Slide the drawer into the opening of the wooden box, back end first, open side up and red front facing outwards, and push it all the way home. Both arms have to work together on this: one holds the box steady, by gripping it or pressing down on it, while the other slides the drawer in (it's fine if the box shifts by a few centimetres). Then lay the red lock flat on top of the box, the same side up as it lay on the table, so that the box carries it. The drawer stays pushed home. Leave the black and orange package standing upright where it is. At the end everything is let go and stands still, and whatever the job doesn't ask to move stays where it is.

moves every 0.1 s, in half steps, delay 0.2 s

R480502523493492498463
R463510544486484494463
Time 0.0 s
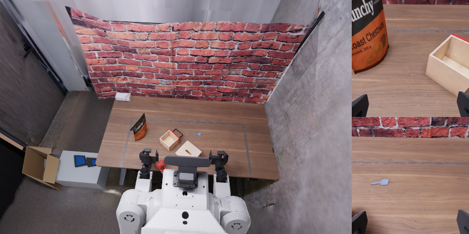C558 R575834384504533594600499496089e562828227 L453842388505541591600499495090e449826230

R456500561488480493476
R464498563487482491500
R461504559485482492500
R458504556486482494500
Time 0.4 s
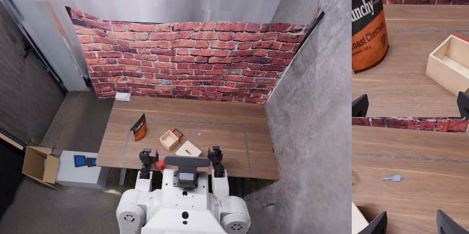C558 R567835393495543590600497507049e567831237 L453842388505541591600499495090e449826230

R456502557488482493500
R456504555487482491500
R455506553485482492500
R455502551485482492500
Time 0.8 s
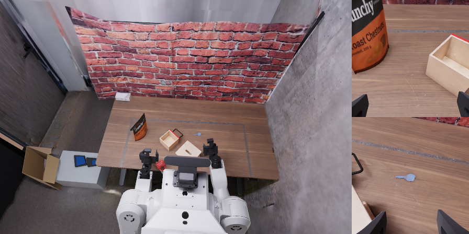C558 R555837402485553583598494521050e573834252 L453842388505541591600499495090e449826230

R453502552487482491500
R452502550488482493500
R453506545490482495500
R477502530490490495500
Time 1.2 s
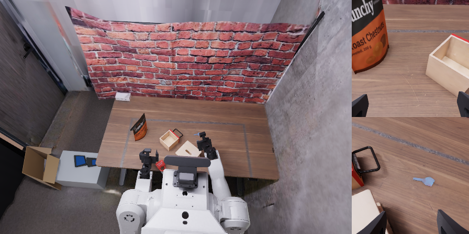C558 R544838411477562575593493535050e580834268 L453842388505541591600499495090e449826230

R475504528485490492500e710416632
R474508533481488487500e707398656
R461510543476482484500e687380687
R448514551472478483500e658368708
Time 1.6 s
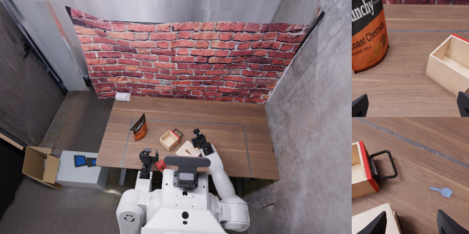C558 R534838415470565570590495543050e593830282 L453842388505541591600499495090e449826230

R444518552470476482500e633360715
R432522553467474479500e607348727
R427524555464472477500e587336737
R425524558464472477500e572324742
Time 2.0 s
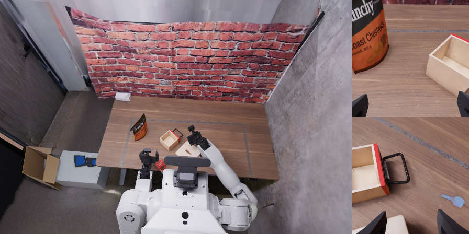C558 R524837418465569563585496552050e605822298 L453842388505541591600499495090e449826230

R443522554468476476500e563330721
R448522555468476476500e546334712
R453520553470478477500e534338700
R460518554472480477500e524344685
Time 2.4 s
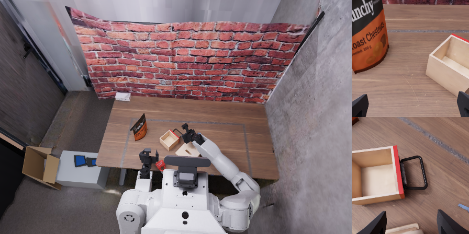C558 R514839420461575554580498560050e610813313 L453842388505541591600499495090e449826230

R467514551475482478500e516352668
R475510551477486480500e512360653
R483506549482488482500e507368636
R489502547485490486500e504378620
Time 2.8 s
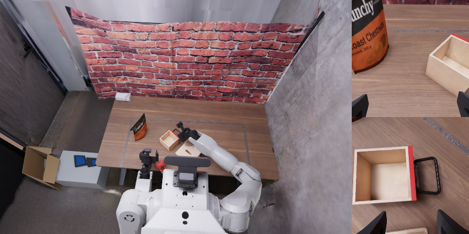C558 R507841421461581544575500566050e611803327 L453842388505541591600499495090e449826230

R492498544488492487500e502390604
R491494540491494490500e497402588
R492490538493496492500e497414574
R495486531e496440551
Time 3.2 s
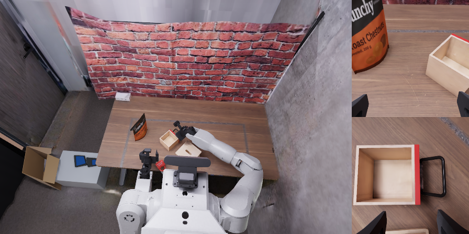C558 R505844424464586537571501570050e612792339 L453842388505541591600499495090e449826230

R497482526e496466528
R501486518
R503496510
R505506503
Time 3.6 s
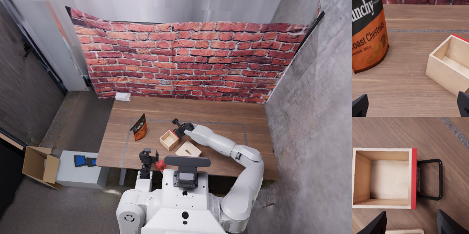C558 R504840428465587535570500571050e611784346 L453842388505541591600499495090e449826230

R505506503
R503502503
R500502500
hold
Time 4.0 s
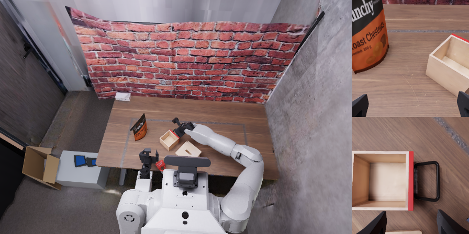C558 R504841428465587535571499571050e611783346 L453842388505541591600499495090e449826230

hold
hold
hold
hold
